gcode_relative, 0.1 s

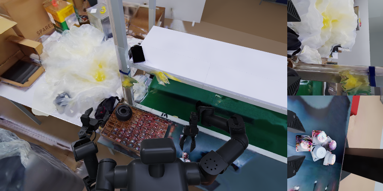R 225 -251 48, -66 16 -73, 24 97 0, 52. L 485 337 250, 93 -26 -26, -28 -96 -3, 108. Camera -156 47 1299, 57 -1 -82, -5 -100 -2

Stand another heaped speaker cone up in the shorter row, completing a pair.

T1 G91 G1 X-0.9 Y-0.3 Z-0.8 A0.0 B0.0 C0.0 S52.2
